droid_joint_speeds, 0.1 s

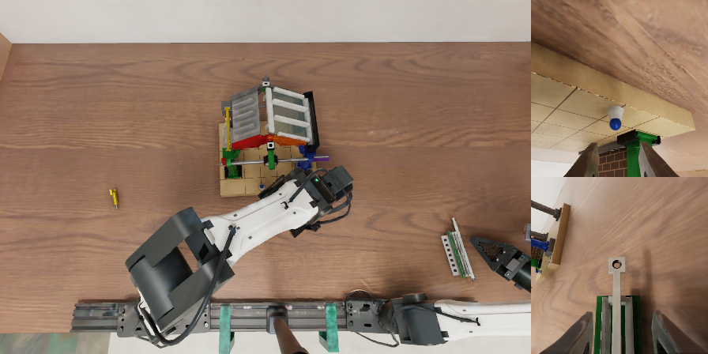R joints -80 134 75 -86 -51 -89, 161 -467 40, 70 61 -37, 6 -57 -82, 35. L joints -58 112 78 -59 -32 82, 273 18 71, 41 35 -84, -66 75 -1, 25. Camera 62 32 784, 33 -1 -94, 0 -100 0

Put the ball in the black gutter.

[0.00, 0.00, 0.00, -0.02, 0.00, -0.01, 0.63, 0.04, 0.03, -0.04, 0.08, -0.02, 0.00, 0.74]
